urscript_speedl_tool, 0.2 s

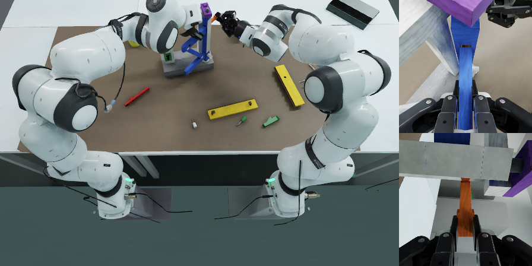R 85 757 907, -77 0 64, -4 -100 -5, 20. L -12 773 805, 36 82 44, 77 1 -63, 17. Camera 1034, 0 92 40, 100 0 0

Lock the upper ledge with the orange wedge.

speedl(in_tool([0.002, 0.000, 0.002, 0.00, 0.00, 0.00]), a=5) # right
rq_move(255) # right
speedl(in_tool([0.000, 0.000, 0.000, 0.00, 0.00, 0.00]), a=5) # left
rq_move(254) # left
